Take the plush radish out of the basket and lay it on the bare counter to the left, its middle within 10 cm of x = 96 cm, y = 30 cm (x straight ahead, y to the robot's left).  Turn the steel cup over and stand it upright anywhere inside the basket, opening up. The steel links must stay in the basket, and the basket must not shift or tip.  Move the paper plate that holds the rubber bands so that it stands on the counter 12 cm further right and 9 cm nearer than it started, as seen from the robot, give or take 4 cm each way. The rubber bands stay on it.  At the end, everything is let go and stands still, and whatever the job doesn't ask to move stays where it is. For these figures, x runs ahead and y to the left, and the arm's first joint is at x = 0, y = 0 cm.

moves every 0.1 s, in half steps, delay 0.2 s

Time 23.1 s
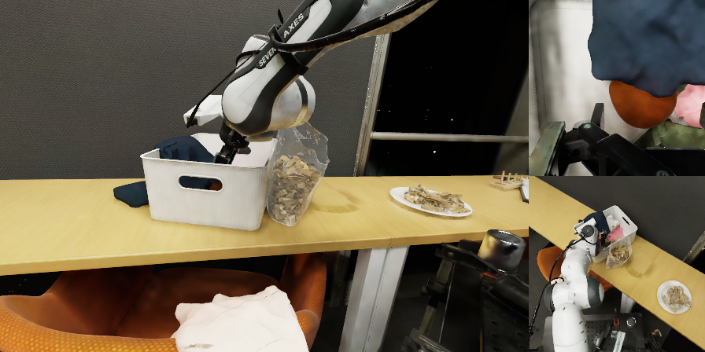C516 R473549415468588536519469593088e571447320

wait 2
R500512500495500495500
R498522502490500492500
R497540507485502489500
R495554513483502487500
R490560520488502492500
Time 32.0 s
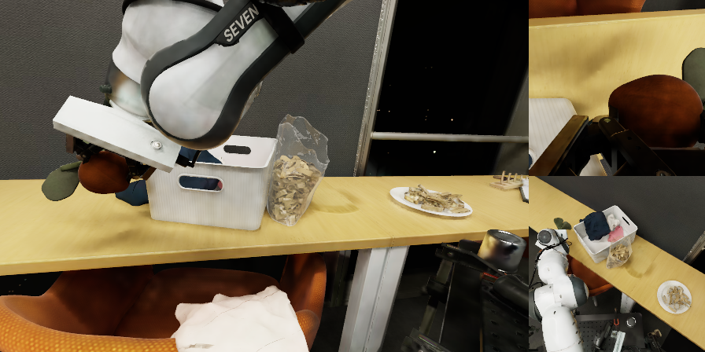C516 R431537360446579528418457463064e565445308

R464602511518468498490
R467570509511482502490
R473548509509488502490
R479530508506492501490
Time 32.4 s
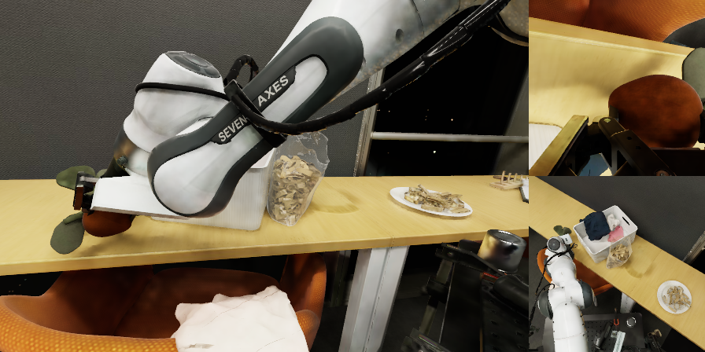C516 R428558361444579524426464443064e563465311

R485520505504494499490
R488512502504494497490
R491508498501494496490
R495504495501494496490
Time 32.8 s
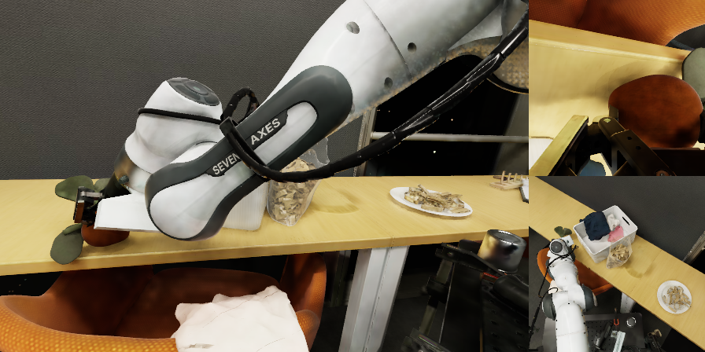C516 R425563363441577525428464441064e564475311

R497504495501494496490
R501504494501494494490
R501504494501494494490
R501504494501496494490
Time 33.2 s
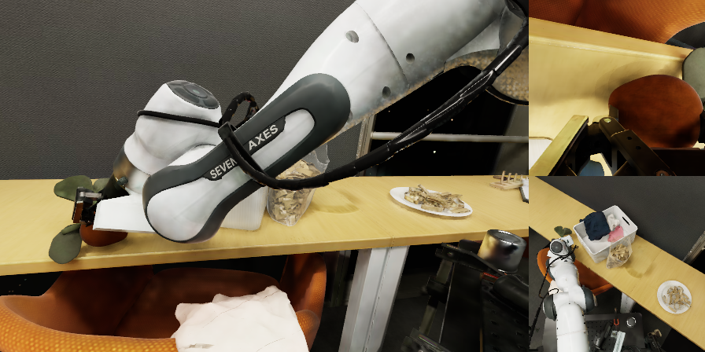C516 R425563363441576525428464441063e564478311

R501502494
R499502496
hold
hold
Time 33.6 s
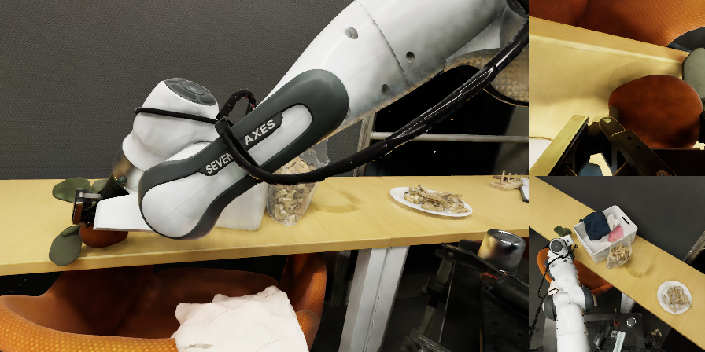C516 R425564362442578524428465439063e564478310

hold
hold
R500500502500500500525
R500500502500500500525
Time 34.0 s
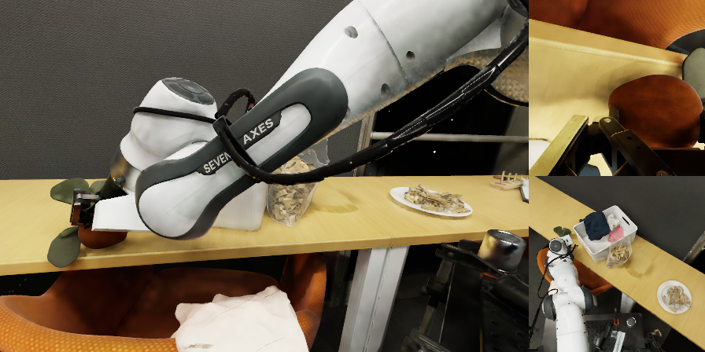C516 R425564362442578524429466439063e563478310

R500500502500500500525
R502500502500500500519
R510490498500500500510
R519478494
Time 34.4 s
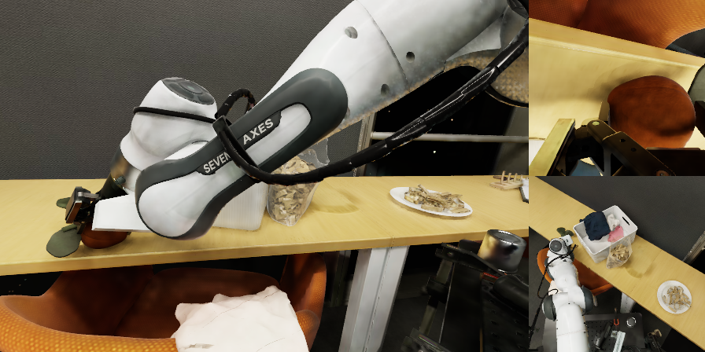C516 R425563362442578524429466439087e563477310

R542448484
R564418473
R600398468494510499500
R634390465489520496500
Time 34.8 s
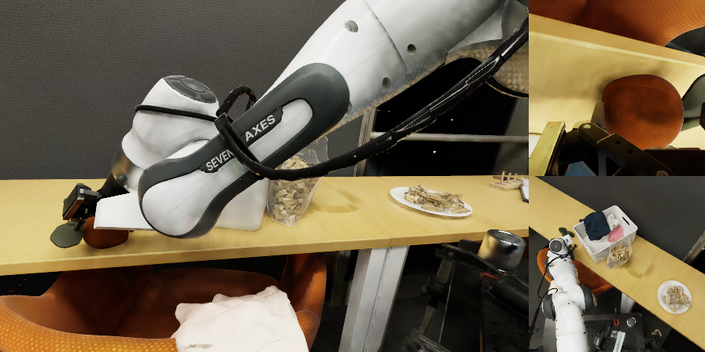C516 R425561362441577524430466438088e563473310

R687412465477540488500
R742462454464556481500
R785502447453570477500
R813518443445582478500
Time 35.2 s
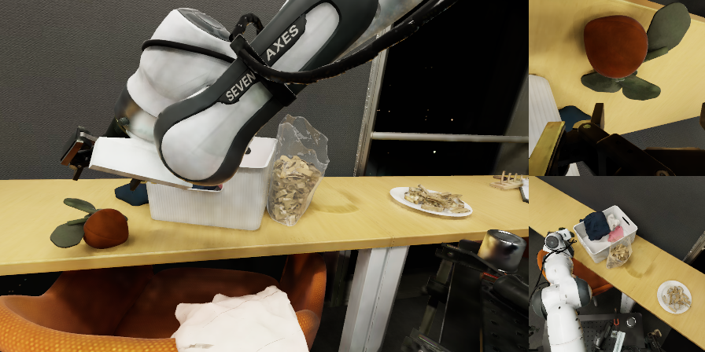C516 R430535364439573531426460446088e566446308

R828518446443588481500
R832512446443590481500
R829516452443588481500
R810518458445582482500
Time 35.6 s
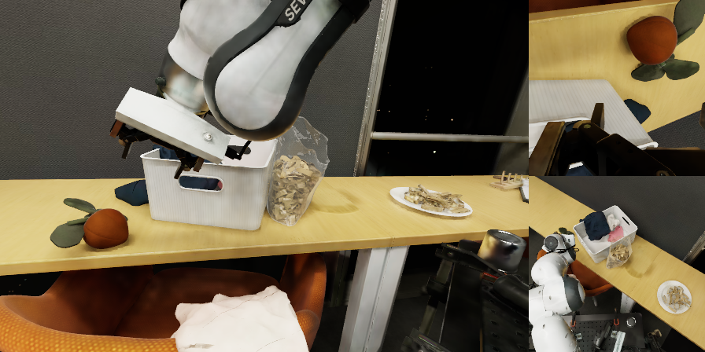C516 R458530366453581535412455486088e574423301

R770500483453578489500e616384471
R739488503458576494500e609406482
R719494523462574495500
R707504536465572497500
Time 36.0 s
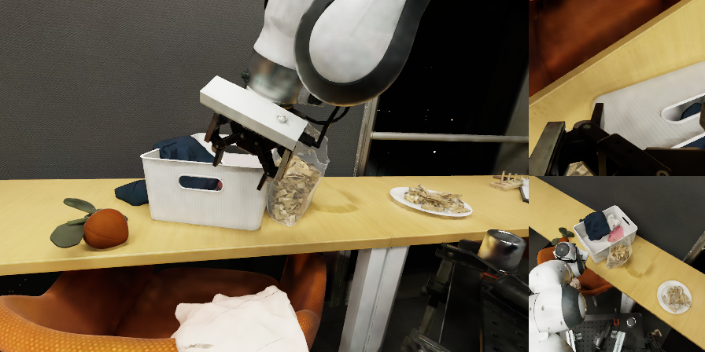C516 R493534367471591530411463526088e585408298

R699512548465570497500
R693516555465570497500
R687518558467570498500
R681518560467568498500
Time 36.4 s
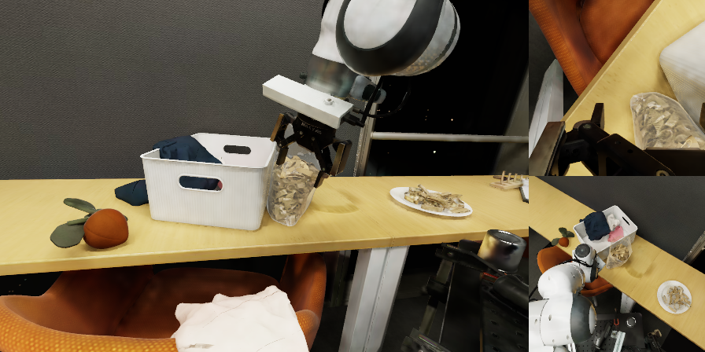C516 R521535377483596522426473561088e595401300

R674520563471562498500
R666522567473556497500
R657526579477546498500
R647534591482538500500
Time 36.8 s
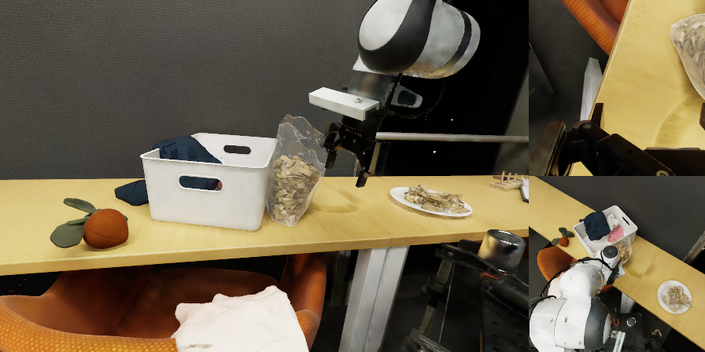C516 R548539390490599511450486585088e601401307

R640544607487528498500
R637554615489520498500
R632560620491514498500
R631562623491512498500
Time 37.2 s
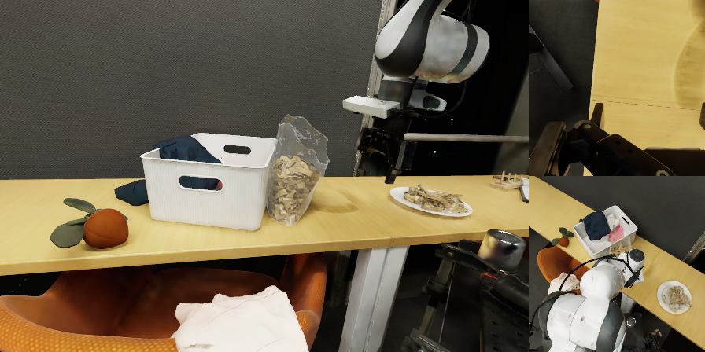C516 R571542404492600505467493594088e605404316

R629564625491510498500
R630564627492510500500
R620564623492510500500
R611566618492510500500
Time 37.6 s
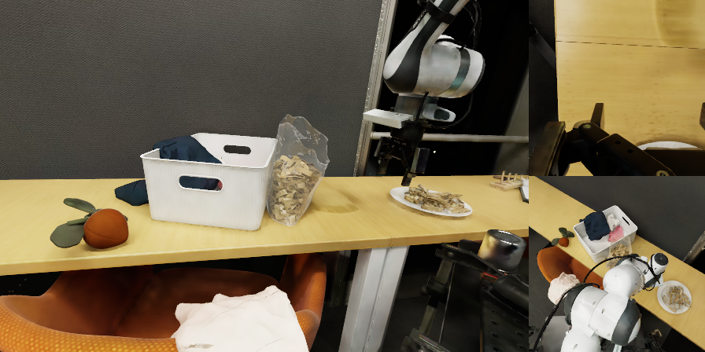C516 R592550422493600502474496596088e608413328

R562572584494508499500
R516576550496506499500
R482568520
R468556502
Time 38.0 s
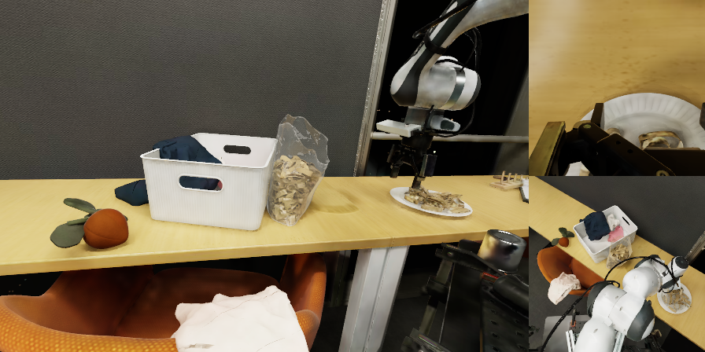C516 R608559439494600500478499598088e612426340

R480534500
R494516501
R504504501500506500500
R506502501500506500500
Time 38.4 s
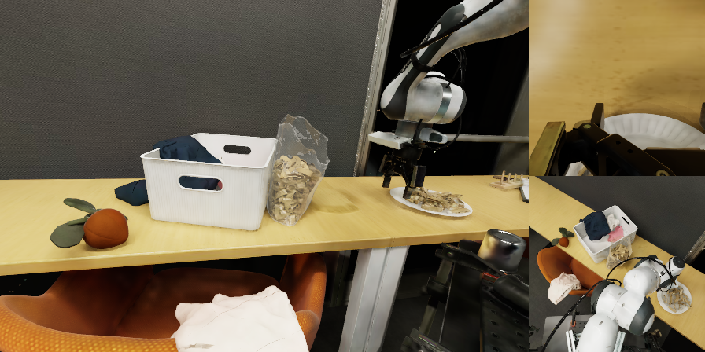C516 R603566439494600498476500597088e610432343

R508502498500506500500
R507502496500506500500
R505502497
R503502495
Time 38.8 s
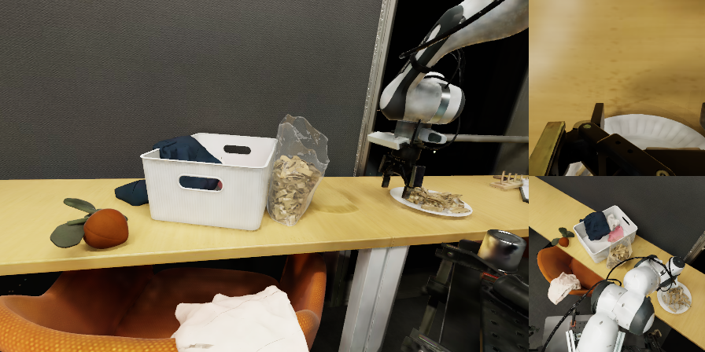C516 R604565440493600498477500597088e610432344

R501502496
R501500496
R501500496
R504500497
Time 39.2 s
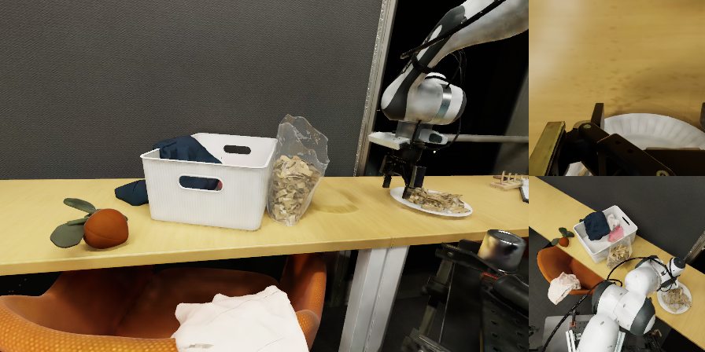C516 R604566439493600498479500598088e611432344

R504500497
R504498499
R502496498
R502496498
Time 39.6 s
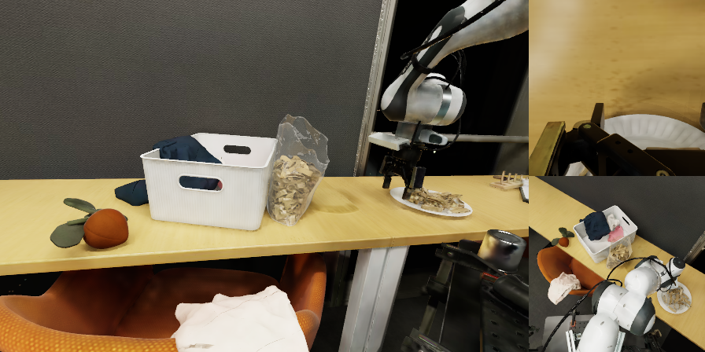C516 R604566439493600498479500598088e611432344

R500496498
R500496498
R500496498
R500496498
R500496498
hold
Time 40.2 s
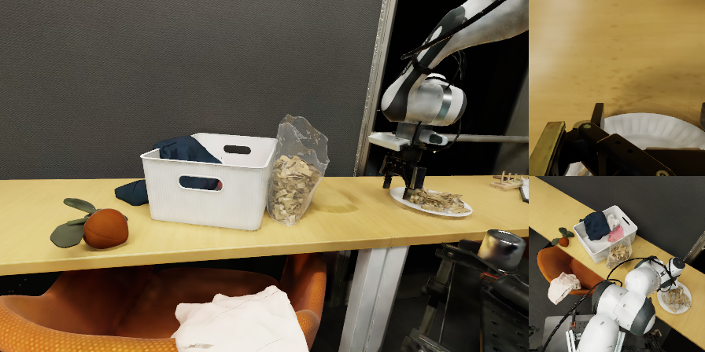C516 R604566439493600499479500598088e611432344

hold
hold
hold
hold
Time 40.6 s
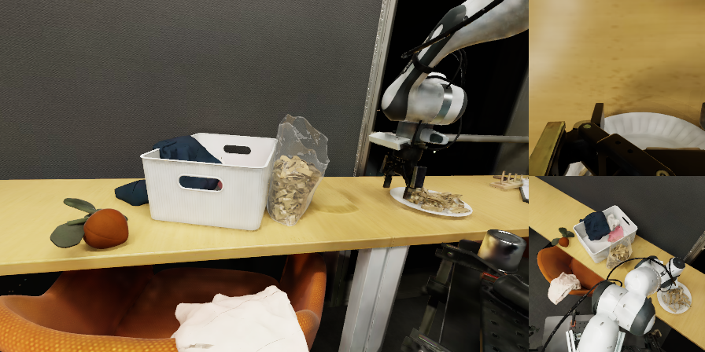C516 R604566439493600499479500598088e611432344

R498512492
R499524484
R497534484
R498542490
R502538500
R505536507
R517528513
